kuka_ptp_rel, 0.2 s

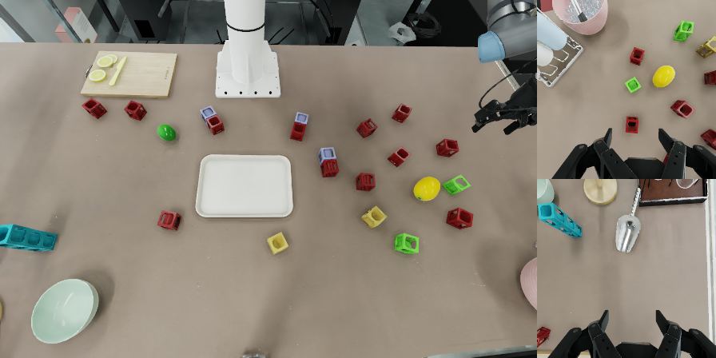R joints 91 -101 101 -91 135 1, 413 -828 211, 0 0 -100, -4 -100 0, 88. L joints -73 -78 -106 -109 -128 -19, 438 715 179, 8 6 -99, -17 -98 -7, 88. Camera 804 10 700, -41 7 -91, 5 100 5

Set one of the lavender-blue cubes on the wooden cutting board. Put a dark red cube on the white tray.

L: PTP_REL {A1 9.47, A2 4.54, A3 -1.65, A4 -7.39, A5 3.90, A6 -2.72}
